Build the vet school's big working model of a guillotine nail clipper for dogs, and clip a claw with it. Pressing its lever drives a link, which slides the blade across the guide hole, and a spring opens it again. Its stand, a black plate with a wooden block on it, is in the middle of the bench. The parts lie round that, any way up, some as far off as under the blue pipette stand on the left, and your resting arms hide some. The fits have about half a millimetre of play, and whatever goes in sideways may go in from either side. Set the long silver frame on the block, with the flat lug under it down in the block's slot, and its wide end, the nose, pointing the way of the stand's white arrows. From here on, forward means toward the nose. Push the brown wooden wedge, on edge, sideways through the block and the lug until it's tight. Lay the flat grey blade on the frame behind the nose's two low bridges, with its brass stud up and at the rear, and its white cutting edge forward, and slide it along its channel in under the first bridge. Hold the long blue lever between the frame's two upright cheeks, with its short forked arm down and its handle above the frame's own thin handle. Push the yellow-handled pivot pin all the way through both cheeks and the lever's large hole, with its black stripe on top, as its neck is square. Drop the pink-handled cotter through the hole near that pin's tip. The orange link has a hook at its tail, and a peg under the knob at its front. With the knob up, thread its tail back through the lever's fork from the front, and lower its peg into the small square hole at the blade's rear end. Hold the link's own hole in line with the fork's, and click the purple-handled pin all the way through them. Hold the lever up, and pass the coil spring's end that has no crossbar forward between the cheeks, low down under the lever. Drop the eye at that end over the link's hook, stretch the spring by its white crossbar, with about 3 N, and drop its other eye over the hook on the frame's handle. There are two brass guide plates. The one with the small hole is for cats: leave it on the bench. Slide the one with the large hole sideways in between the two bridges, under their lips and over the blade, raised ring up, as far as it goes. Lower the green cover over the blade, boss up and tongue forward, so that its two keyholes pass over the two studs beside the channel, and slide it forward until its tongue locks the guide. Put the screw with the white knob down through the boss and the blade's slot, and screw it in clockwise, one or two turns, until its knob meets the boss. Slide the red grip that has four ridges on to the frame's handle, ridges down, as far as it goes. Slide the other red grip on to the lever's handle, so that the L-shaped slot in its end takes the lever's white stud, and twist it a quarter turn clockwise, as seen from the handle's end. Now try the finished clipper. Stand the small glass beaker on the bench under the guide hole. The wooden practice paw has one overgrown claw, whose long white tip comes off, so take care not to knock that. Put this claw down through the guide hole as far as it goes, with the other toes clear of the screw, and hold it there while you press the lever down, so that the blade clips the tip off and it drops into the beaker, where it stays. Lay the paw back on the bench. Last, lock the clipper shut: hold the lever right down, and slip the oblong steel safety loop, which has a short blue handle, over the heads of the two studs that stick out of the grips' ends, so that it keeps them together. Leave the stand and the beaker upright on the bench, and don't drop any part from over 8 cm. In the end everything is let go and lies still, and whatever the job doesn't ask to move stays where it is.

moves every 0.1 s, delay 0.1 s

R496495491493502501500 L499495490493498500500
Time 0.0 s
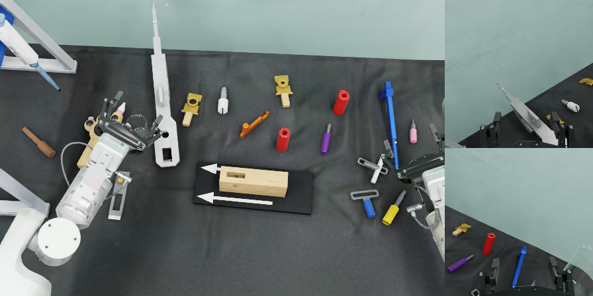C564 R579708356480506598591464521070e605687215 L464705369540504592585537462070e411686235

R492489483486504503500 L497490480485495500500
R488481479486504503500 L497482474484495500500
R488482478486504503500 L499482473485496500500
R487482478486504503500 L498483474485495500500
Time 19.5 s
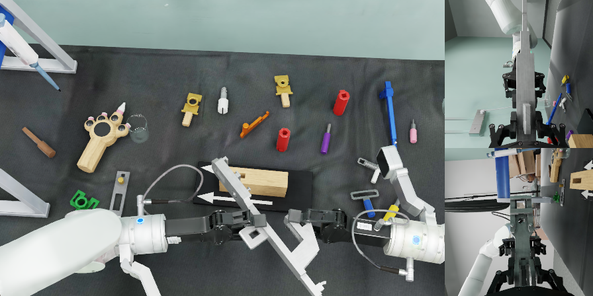C564 R525699315402501517500600499027e618662240 L515699315600500509500600500027e404653264

R500501500500500500487
R500501500500500500487
R500501500500500500487
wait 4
L500500500501500500514
L500500500501500500506
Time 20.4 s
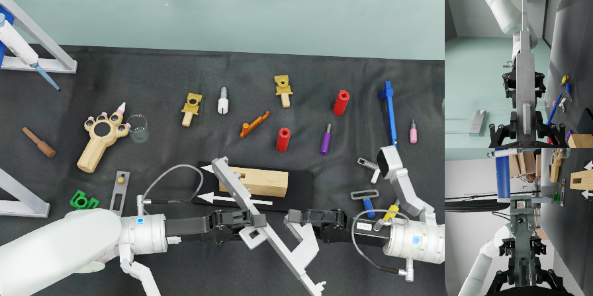C564 R525699315402500517500600499027e618662240 L515699315600500509500600500028e404653264

hold
hold
hold
hold
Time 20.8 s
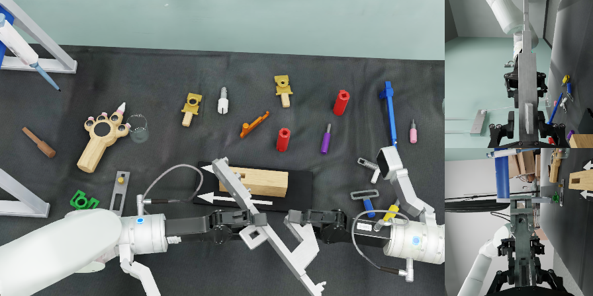C564 R525699315402501517501600499027e618662240 L515699315600500509500600501033e404653264

hold
L496501499
L492500499
L484500499
L478501498
L475502498
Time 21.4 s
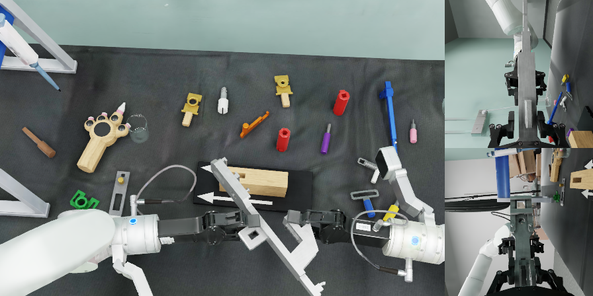C564 R524699315401501517500600499027e617662241 L511698314600499509500600501033e402652263

L475503498
R498499505505498498490 L475494503500498507500
R496500509511495495490 L475484509501496512500
R495497509509496496490 L482481509502496509500
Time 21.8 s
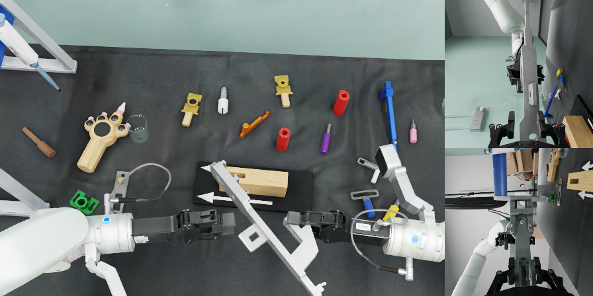C564 R524700315401503514504600504027e617662242 L502697315599506511494600501032e397648258

R494497510509496495490 L483482509502496510500
R494500510512494494490 L478482510502495514500
R495497509509496496490 L482482509503496509500
R494497509510496496490 L481483509502496510500
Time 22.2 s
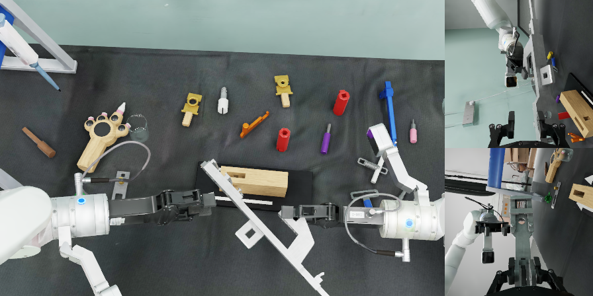C564 R522701319401510508511598519027e613661247 L494689320596521518478598504032e391639252

R493500510513494493490 L476485512501494514500
R494497509509497496490 L482485510502495509500
R494496509509496496490 L482488509501495510500
R494500509513494494490 L476489512500494514500
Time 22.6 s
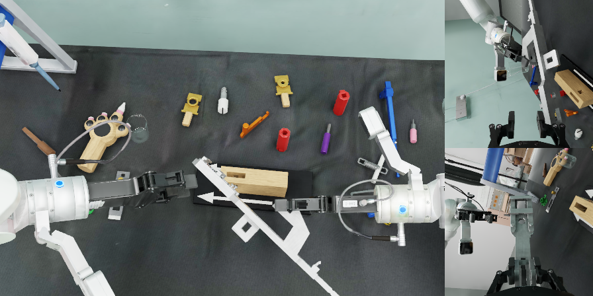C564 R521701322402517504518593533027e610659252 L487683324590535525463593503032e387633246

R491497513515493493490 L471484516502492515500
R492498513515493492490 L471487515502491515500
R492497513515493493490 L472491515501491515500
R492497513515493493490 L472493515500491515500
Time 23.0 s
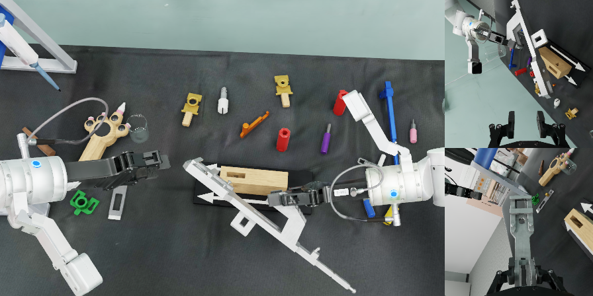C564 R518702326404528499523581553027e606655258 L476679330577553535443582498032e385629241

R491499513515493492490 L472497515499491515500
R491498512515493492490 L472500516499490515500
R492498512515493493490 L472505516499490514500
R492498512515493493490 L473507515498490513500
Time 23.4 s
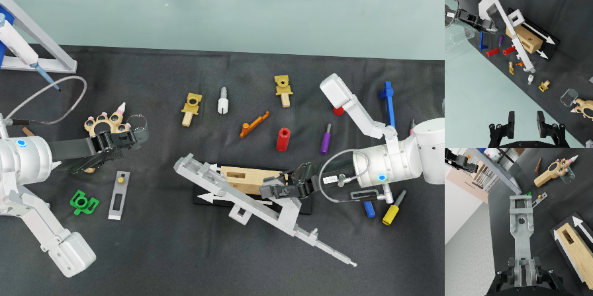C564 R516703330409541496526565572027e602651263 L464678337557569544427568488032e385628241

R492499512515493492490 L471513515497489514500
R491498513515493492490 L472515515497489514500
R492498513514494493490 L473520513496490513500e505505513
R492499512514494493490 L473523513496490512500e506507514
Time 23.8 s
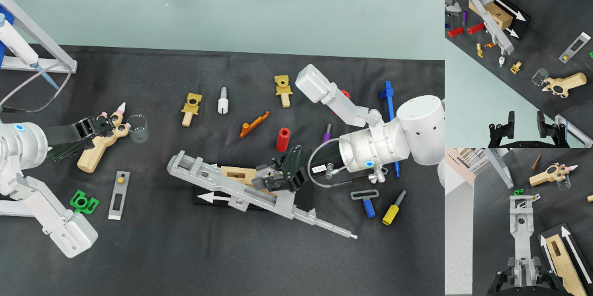C564 R513703335415552497524545586027e597647267 L453683344534580550418552474032e387627245

R495499508509496495490 L483518508497493507500
R495498507508496496490 L484520507497493507500
R495500510511495494490 L477525510496491510500
R494499508510496495490 L481524506495493508500
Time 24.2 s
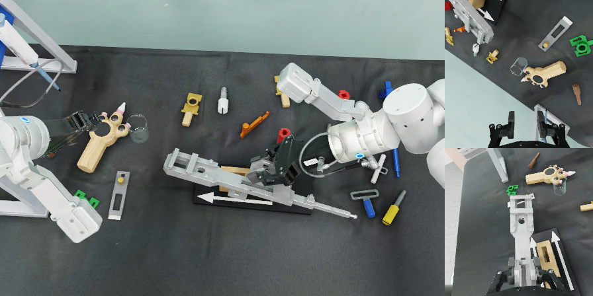C564 R511704338420560499521530593027e595644269 L444690349518585550417540462032e389629250

R494498508509495496490 L482525506495492507500
R494499507510494495490 L477529509495491509500
R494498508510496495490 L480528507495492508500
R494498508510496495490 L480528507495492507500
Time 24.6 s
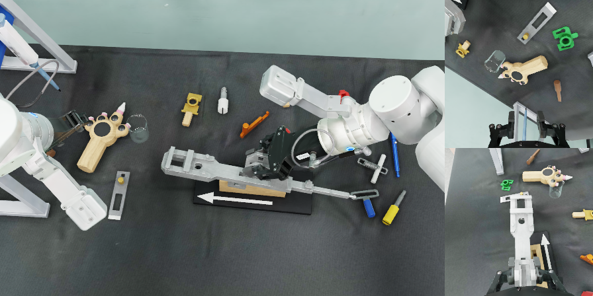C564 R510704342425566504517513598027e592641271 L436700354501589546419527449032e394630257

R493499507510494495490 L478532508495491508500
R492499506510494495490 L478533506495491508500
R496499505506497497490 L480533506494492507500
R498498501 L480532506494492507500
